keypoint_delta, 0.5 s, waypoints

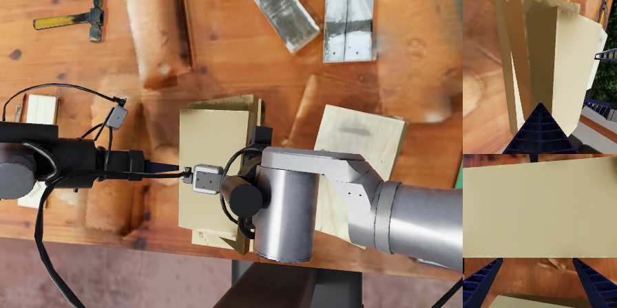R -179 678 -31, -46 89 5, 10 -1 99, 103. L -326 677 -20, 70 71 0, 71 -70 -1, 0. Camera 804, -30 95 1, 95 30 0

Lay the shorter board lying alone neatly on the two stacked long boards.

R497502499498498504496499495 L503505498503496498504497498
